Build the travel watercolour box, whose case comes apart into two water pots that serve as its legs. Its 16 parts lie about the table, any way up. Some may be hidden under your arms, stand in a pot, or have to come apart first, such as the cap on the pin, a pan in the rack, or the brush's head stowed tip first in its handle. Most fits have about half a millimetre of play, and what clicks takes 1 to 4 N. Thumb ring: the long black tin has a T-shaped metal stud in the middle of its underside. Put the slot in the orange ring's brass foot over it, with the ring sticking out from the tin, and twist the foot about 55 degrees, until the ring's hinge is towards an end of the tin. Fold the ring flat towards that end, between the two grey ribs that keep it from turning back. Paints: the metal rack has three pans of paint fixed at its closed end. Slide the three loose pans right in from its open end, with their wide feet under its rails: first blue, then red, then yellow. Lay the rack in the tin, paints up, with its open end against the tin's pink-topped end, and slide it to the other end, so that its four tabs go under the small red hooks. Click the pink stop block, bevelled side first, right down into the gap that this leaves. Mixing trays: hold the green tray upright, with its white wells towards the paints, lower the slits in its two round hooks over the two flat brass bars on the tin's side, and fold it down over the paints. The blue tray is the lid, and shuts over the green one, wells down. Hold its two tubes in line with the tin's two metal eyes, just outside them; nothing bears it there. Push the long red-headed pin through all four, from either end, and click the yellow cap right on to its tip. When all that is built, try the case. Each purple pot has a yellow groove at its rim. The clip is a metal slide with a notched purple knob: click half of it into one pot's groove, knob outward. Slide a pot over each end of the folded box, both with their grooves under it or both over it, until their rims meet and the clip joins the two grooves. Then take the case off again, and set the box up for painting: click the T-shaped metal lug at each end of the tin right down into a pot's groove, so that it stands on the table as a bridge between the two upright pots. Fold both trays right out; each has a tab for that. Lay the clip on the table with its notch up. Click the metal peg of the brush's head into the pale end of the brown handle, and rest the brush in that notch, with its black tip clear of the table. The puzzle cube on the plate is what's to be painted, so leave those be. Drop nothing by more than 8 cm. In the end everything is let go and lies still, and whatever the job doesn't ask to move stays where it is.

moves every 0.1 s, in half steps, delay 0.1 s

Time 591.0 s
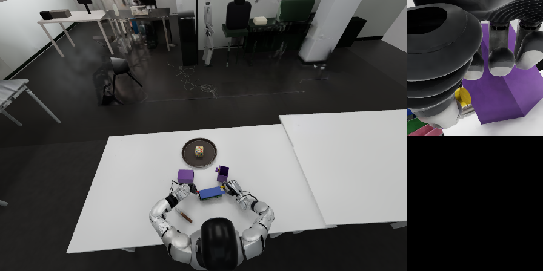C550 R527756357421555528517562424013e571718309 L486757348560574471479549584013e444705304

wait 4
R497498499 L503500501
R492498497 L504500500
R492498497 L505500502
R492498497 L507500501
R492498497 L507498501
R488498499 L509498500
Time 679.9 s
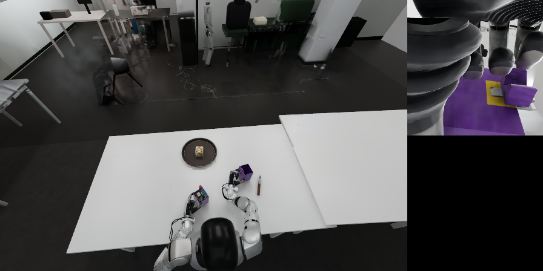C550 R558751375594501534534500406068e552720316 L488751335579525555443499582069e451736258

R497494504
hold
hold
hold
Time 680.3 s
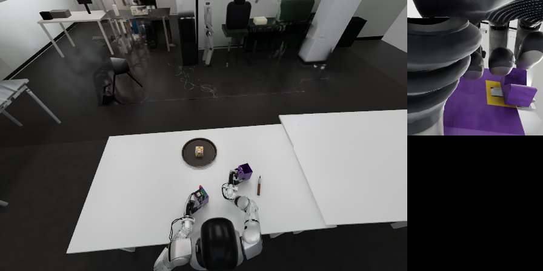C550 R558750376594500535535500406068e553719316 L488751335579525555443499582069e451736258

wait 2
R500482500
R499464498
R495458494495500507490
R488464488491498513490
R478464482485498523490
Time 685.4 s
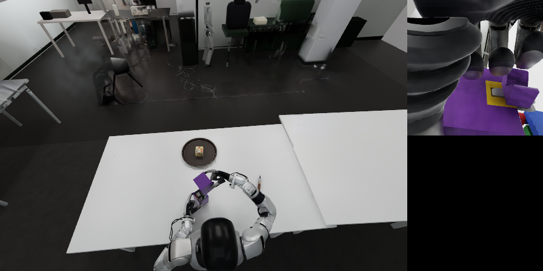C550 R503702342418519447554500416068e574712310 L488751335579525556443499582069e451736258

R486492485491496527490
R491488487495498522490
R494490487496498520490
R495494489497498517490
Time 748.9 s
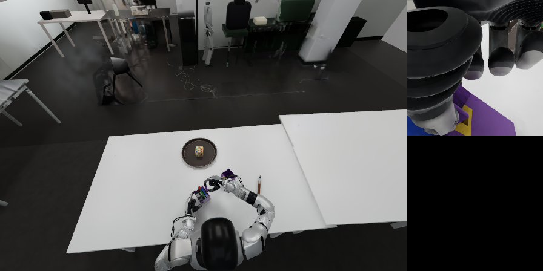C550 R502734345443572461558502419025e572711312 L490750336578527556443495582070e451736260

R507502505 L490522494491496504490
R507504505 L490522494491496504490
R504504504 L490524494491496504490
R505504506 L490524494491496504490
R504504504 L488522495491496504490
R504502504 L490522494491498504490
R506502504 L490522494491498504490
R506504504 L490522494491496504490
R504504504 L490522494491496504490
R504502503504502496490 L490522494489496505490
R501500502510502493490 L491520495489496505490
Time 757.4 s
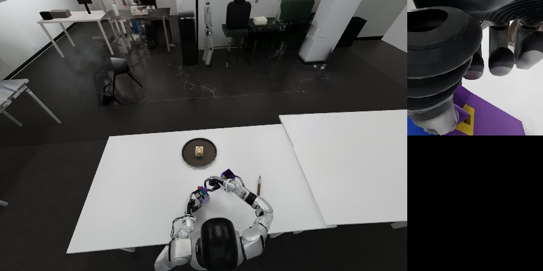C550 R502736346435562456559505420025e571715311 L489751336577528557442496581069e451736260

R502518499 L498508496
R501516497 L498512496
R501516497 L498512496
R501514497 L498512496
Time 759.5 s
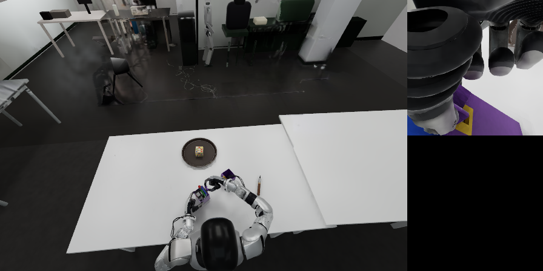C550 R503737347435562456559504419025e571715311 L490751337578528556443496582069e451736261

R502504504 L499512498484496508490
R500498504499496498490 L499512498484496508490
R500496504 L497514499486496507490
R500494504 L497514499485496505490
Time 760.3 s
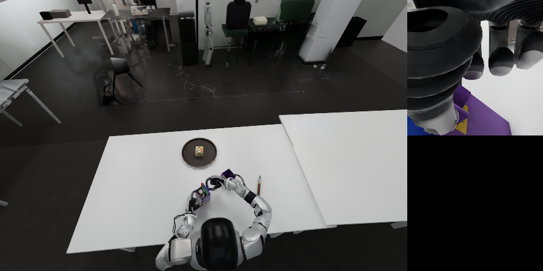C550 R504740349437563454558499419025e570716311 L491752338575538553443499582069e451737264

R497488499 L497510495494498501490
R497488499 L496512496493498499490
R497488499 L496512496494498501490
R497488499 L496512496494498501490
R498490501 L496512496496498500490
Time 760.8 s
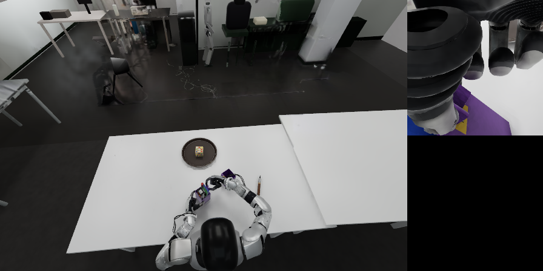C550 R504740349438563454559498419025e569715312 L491752338575539553443499582069e451737264

R498490501 L496512496496498500490
R498490501 L496510496
R498492501 L496510497494498501490
R498492501 L496510497494498501490
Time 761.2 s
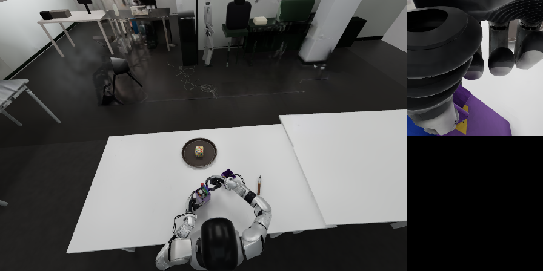C550 R504740349438563453559498419025e569715312 L491752338576539553443499582069e451737264

R498492501 L496510496494496501490
R496492502 L496510496496496500490
R496492502 L496512496496498500490
R496494502 L496512496
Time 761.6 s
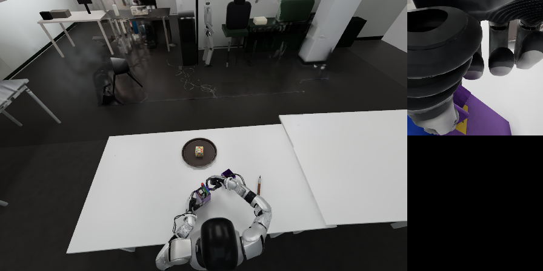C550 R505740349439563453559498419025e569715312 L491752338576539553443500582069e451737264

R496494502 L495510498
R496494502 L495510498494496501490
R496494502 L495510498494496501490
R496494502 L495510498494496501490
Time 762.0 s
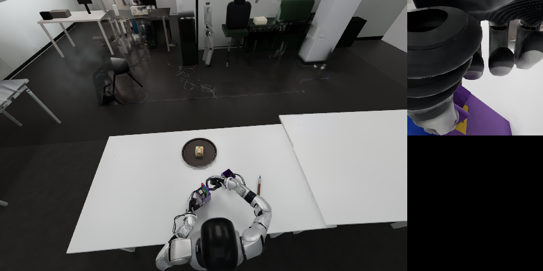C550 R505740349439563453559498420025e569715312 L491752337576538553443500582069e451737264

R498496501 L495510498
R498496501 L495510498
R498496501 L495510498
R498496501 L495510498
R498496501 L495510498
L495510498
L494510496
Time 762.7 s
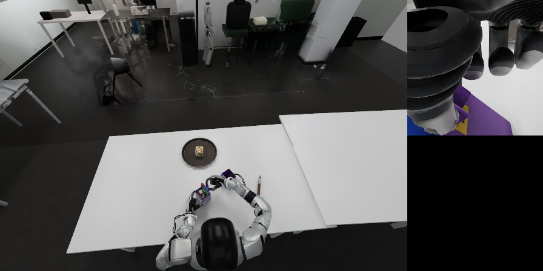C550 R504739349438563453560498420025e569715312 L491752338576539553443500582069e451737264

L495510498
R500504500 L496510497
R500508500 L496510497
R500508500 L496510497
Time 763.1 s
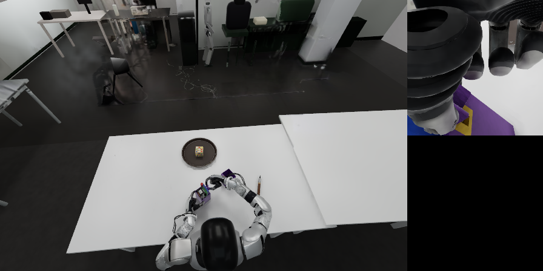C550 R504738349438563454560500420025e569715312 L491752338575539553442500582069e451737264

R502506499 L496510497
R502502499 L496510497
R502500499 L496510497
R502498499 L496510497
R502496499 L496510497
R502494499 L496510497
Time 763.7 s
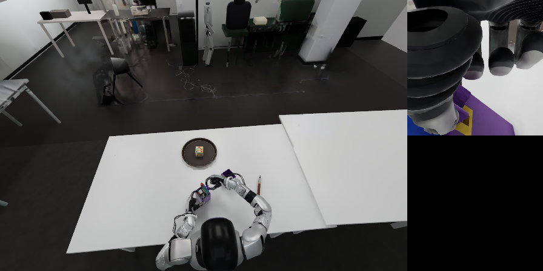C550 R504738349438563454559499420025e569715312 L491752338575539553442500582069e451737264

R502492499 L496510497
R502492499 L496510497
R502494499 L496510497
R502496499 L496510497
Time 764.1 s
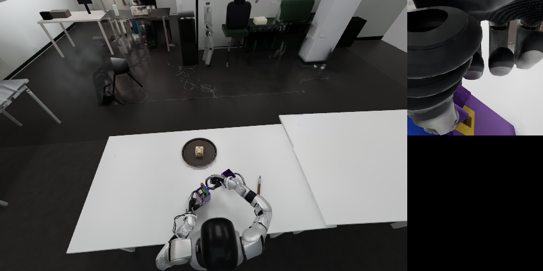C550 R504737349438563454559499419025e570714312 L491752338575539553442500582069e451737264

R504496498 L496510497
R502496499 L496510497
L496510497
L496510497
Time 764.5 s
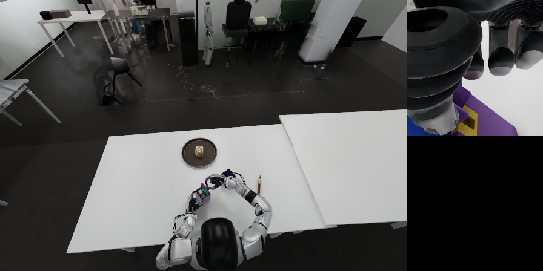C550 R504736349438563454559500420025e570714312 L491752338575539553442500582069e451737264

R502504499 L496510497
R502504499 L496510497
R502504499 L496510497
R502504499 L496510497
R502504499 L496510497
R502504499 L496510496
R502504499 L496510497
R502494499 L496510497
R500484500 L496510497
R500476500 L496510497
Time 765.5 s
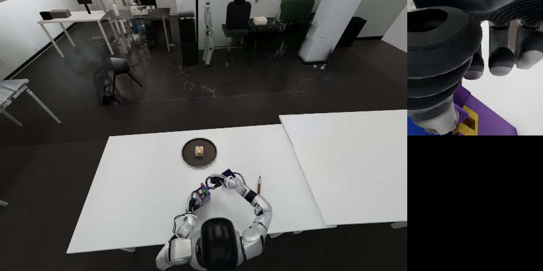C550 R504736349438563453560499420025e570714312 L491752338575539553442500582069e451737264

R498472501 L496510496
R508470503 L496510496
R521470512501498502490 L496510497
R546478502509496496490 L496510497
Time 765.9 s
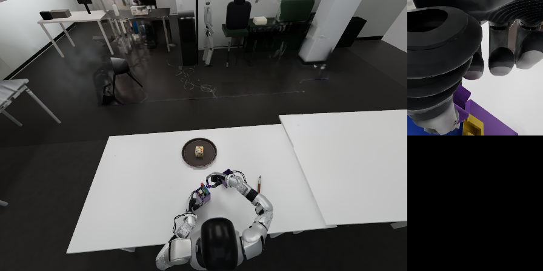C550 R506732351438564454559499419025e571711312 L491752338575539553442500582069e451737264

R564488489517492489490 L496510496
R543494483516492492490 L496510497
R542500481521490488490 L496510497
R556504483525490483490 L496510496
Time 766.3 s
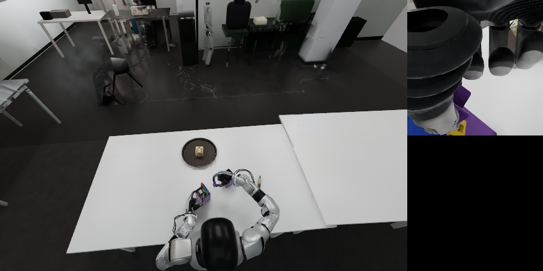C550 R516729350442570458560502420025e577708309 L491752338575539553442500582069e451737264

R552504488521492483490 L496510496
R547506488522488482490 L496510497
R555510490527488478490 L496510497
R569516495533488472490 L496510496
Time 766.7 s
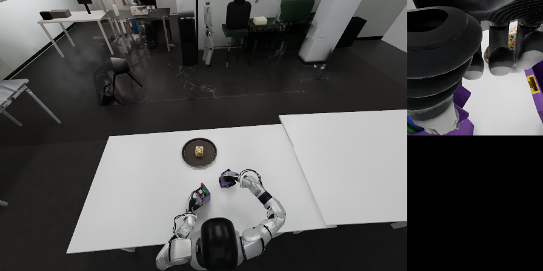C550 R526730349453581466564506423025e582705304 L491752338575539553442500582069e451737264

R567516500536486473490 L496510497
R567518505536486473490 L496510497
R566520507533488472490 L496510496
R564522508533490472490 L496510497
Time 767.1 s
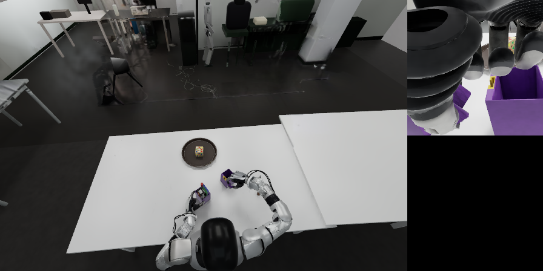C550 R538732349469593482571510430025e586702300 L491752338575539553442500582069e451737264

R563524511533490472490 L496510497
R563526515533490472490 L496510497
R561526519532490471490 L496510497
R562530521532490471490 L496510496
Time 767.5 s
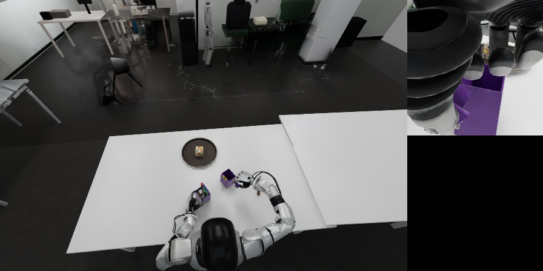C550 R549735352485599502576513437025e587701297 L491752338575539553442500582069e451737264

R562530521532490471490 L496510497
R561534523532490471490 L496510497
R560534526531490469490 L496510497
R559538533533492468490 L496510496
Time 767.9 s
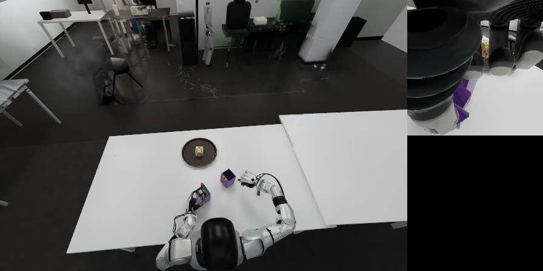C550 R558740357501597522582512445025e587701297 L491752338575539553442500582069e451737264

R558542536534492470490 L496510496
R556548541531492469490 L496510497
R554548542530492470490 L496510497
R541536529518494478490 L496510497
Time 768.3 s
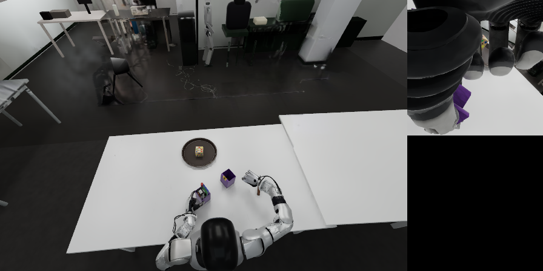C550 R567746364514589543587510451025e586704298 L491752338575539553442500582069e451737264

R534530528515496481490 L496510497
R525530528513496485490 L496510497
R525530528511496486490 L496510497
R527526522509498487490 L496510497
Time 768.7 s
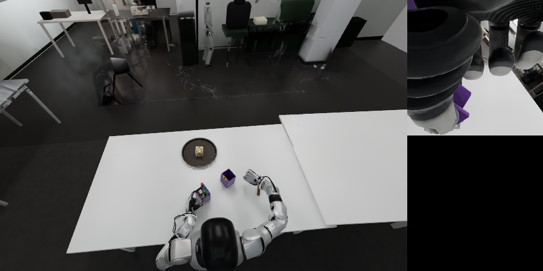C550 R571751370520582553589507455025e582708302 L491752338575539553442500582069e451737264

R522522513505500488490 L496510497
R517522507503500492490 L496510497
R512520505501498493490 L496510496
R509520505501498493490 L496510496
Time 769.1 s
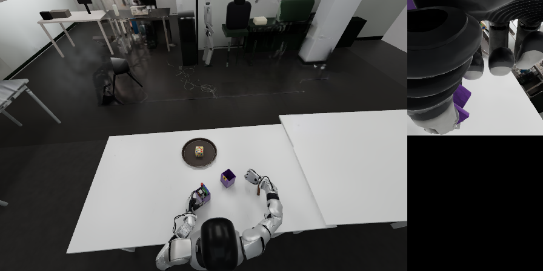C550 R573754374523579557590505456025e579710306 L491752338575539553442500582069e451737264

R511520504501498493490 L496510497
R509520505502498495490 L496510497
R509518505 L496510497
R509514500499500494490 L496510497
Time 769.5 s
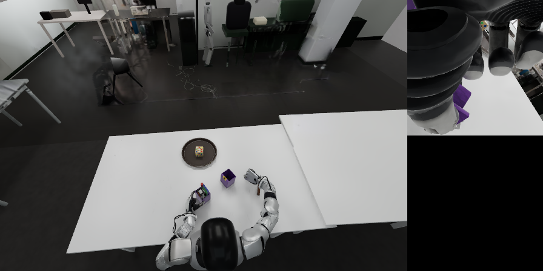C550 R573756375524577559590506457025e576712309 L491752338575539553442500582069e451737264

R509510496497500495490 L496510497
R506506495 L496510497
R504510494 L496510497
R502510495 L496510497
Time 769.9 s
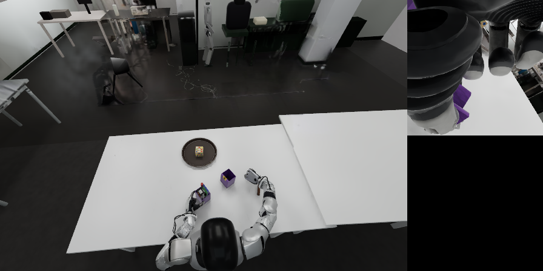C550 R574756376525577559590505456025e574712310 L491752338575539553442500582069e451737264

R500508496 L496510496
R501504497 L496510496
L496510497
L496510497
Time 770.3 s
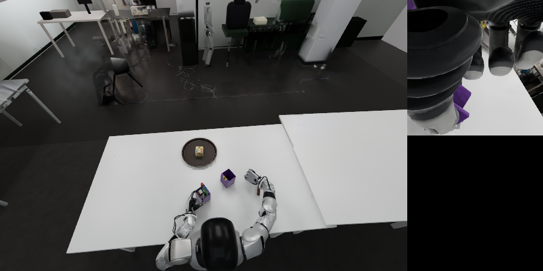C550 R575757375525577558590503457025e574712310 L491752338575539553442500582069e451737264

L496510496
L496510497
L496510497
L496510496
R500508500 L496510497
R500514500 L496510497
R503510501 L496510496
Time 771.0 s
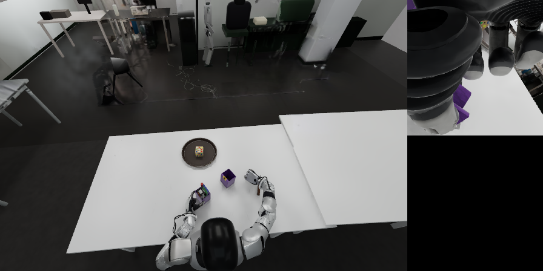C550 R574758375525578558590503457025e573713310 L491752338575539553442500582069e451737264

R507510501 L496510496
R506512499 L496510497
R506512499 L496510497
R509512500 L496510496
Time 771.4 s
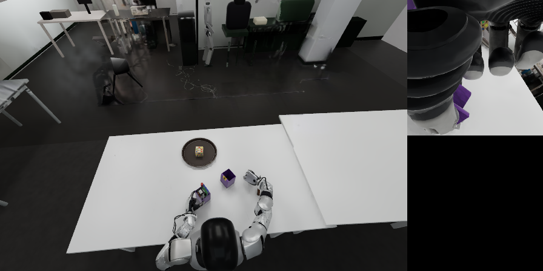C550 R574760375525577558590504457025e569714312 L491752338575539553442500582069e451737264

R504512498501502497490 L496510496
R502508499 L496510497
R504506498 L496510497
R503506496 L496510496
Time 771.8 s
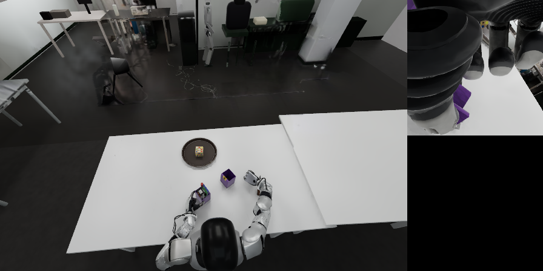C550 R574761375526577559590503456025e568715313 L491752338575539553442500582069e451737264

R503506496 L496510496
R503506496 L496510497
R503506496 L496510497
R503506496 L496510496
R503504496 L496510497
R501504497 L496510497
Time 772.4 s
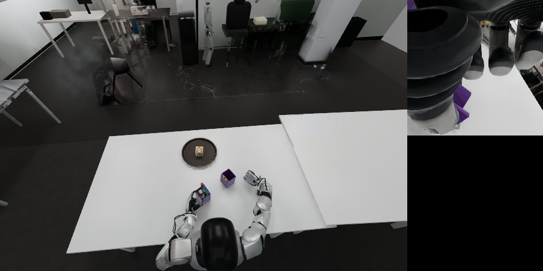C550 R574761375526576559590503456025e568715313 L491752338575539553442500582069e451737264

R501504497 L496510496
L496510496
L496510497
L496510497
L496510496
L496510497
R501502497498500501518 L496510497
R501502497498500501518 L496510497
R501502497500500500513 L496510497
R499492507 L496510496
R499490507 L496510497
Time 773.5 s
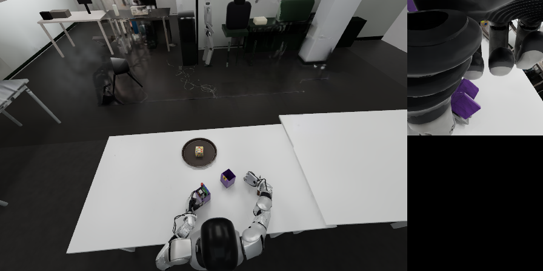C550 R575763374526578557590502456035e568715312 L491752338575539553442500582069e451737264

R498492505 L496510497
R497494504 L496510497
R496482502501498502500 L496510497
R496482497500500500500 L496510496
R491476491e568486453 L496510497
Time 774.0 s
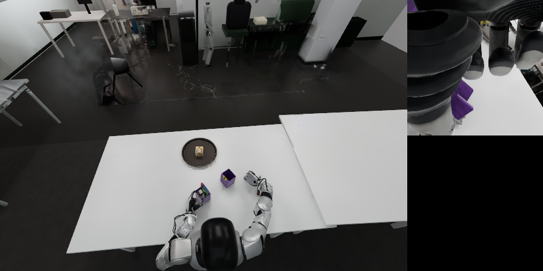C550 R576761374527577558590501456035e570714311 L491752338575539553442500582069e451737264

R474468488 L496510497
R464460491504496507500 L496510496
R485462470504494504500 L496510496
R497462453506490504500 L496510497
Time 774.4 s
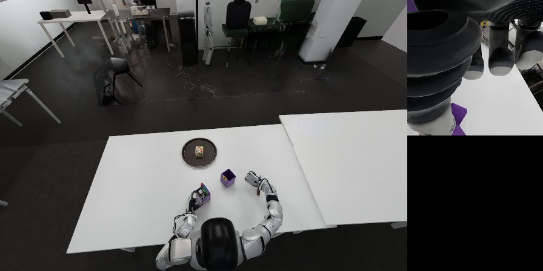C550 R576757371529577557590499456035e581711303 L491752338575539553442500582069e451737264

R509472442508486503500 L496510497
R512482443511486504500 L496510497
R517488449512486501500 L496510497
R518494464512488501500 L496510497
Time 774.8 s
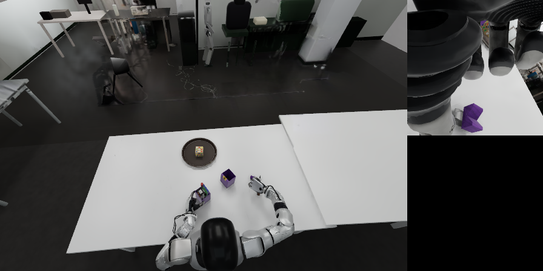C550 R579755359526575561593498463035e588707293 L491752338575539553442500582069e451737264

R520500477512490501500 L496510497
R522508482509492500500 L496510496
R525510483505494497500 L496510497
R520510486 L496510497
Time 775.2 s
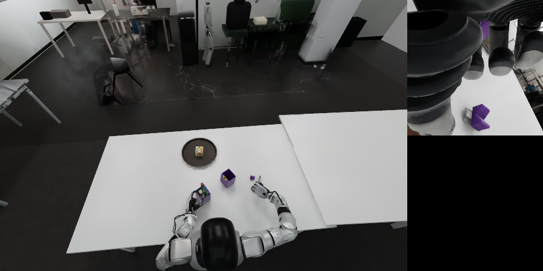C550 R582755355521572566595501469035e589707290 L491752338575539553442500582069e451737264

R516512492502498499492 L496510496
R513514498502500499492 L496510497
R514516502 L496510497
R514512506 L496510496
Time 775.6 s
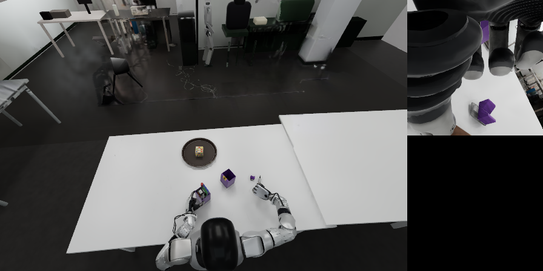C550 R584758354519571567596502471032e589709290 L491752338575539553442500582069e451737264

R514512506501500497500 L496510497
R513508503 L496510497
R510504497 L496510497
R505500497 L496510497
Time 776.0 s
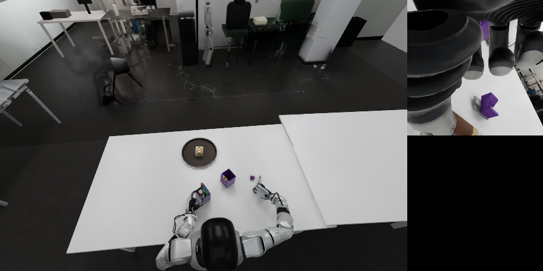C550 R585760355520571568596501471032e587711292 L491752338575539553442500582069e451737264

L496510497
R504500498 L496510496
R506500499 L496510497
R506500499 L496510497
R504498500 L496510497
L496510497
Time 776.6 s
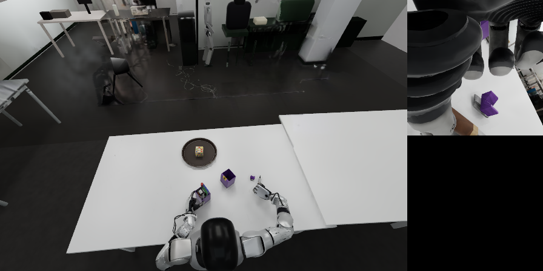C550 R586760355520571568596500471032e588711292 L491752338575539553442500582069e451737264

L496510497
L496510497
L496510497
L496510496
R503506505 L496510497
R504514513 L496510497
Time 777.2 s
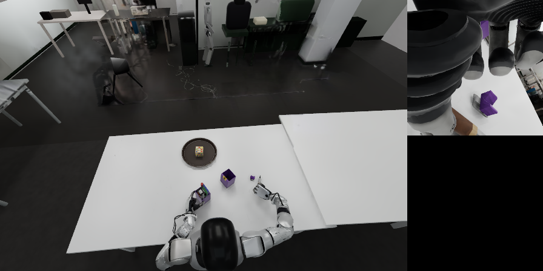C550 R586760355520571568596501471032e587711292 L491752338575539553442500582069e451737264

R506518517 L496510496
R507522514 L496510497
R508522512 L496510497
R508520512 L496510496
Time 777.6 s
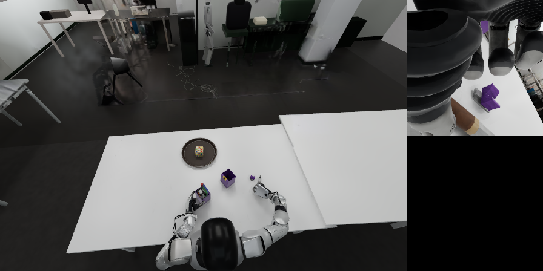C550 R586762358519570568596502471032e584715296 L491752338575539553442500582069e451737264

R509512505 L496510496
R509506500 L496510497
R502504499499498498470 L496510497
R498504501499498498470 L496510497
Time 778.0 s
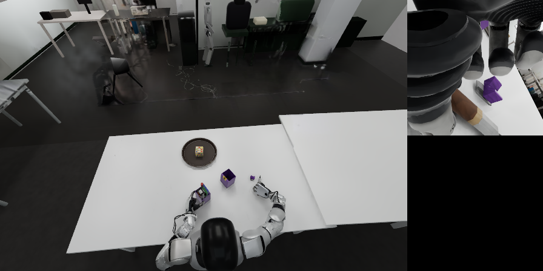C550 R587764359520571568596501470023e581717300 L491752338575539553442500582069e451737264

R496500502501498497489 L496510497
R496500502499498498489 L496510497
R496502500500498500489 L496510496
R498490501 L496510497
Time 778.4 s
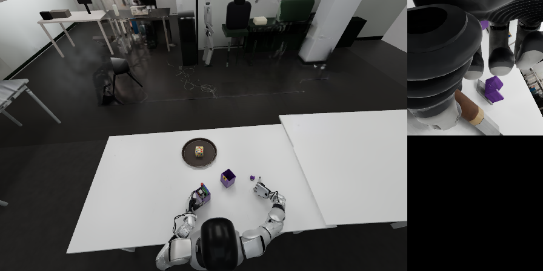C550 R587764359520570568596500471014e581717300 L491752338575539553442500582069e451737264

R500478500 L496510497
R496472500 L496510496
R492468502 L496510497
R493478504 L496510497
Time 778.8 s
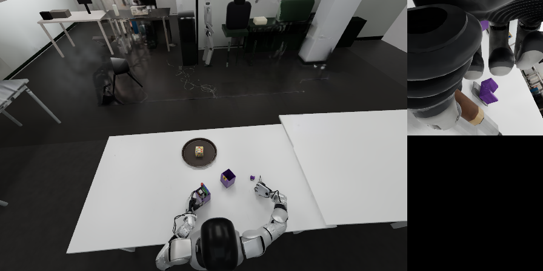C550 R588761358521571568596498472014e583714298 L491752338575539553442500582069e451737264

R493488504 L496510496
R497496504 L496510497
R499494503 L496510497
R501494502 L496510497
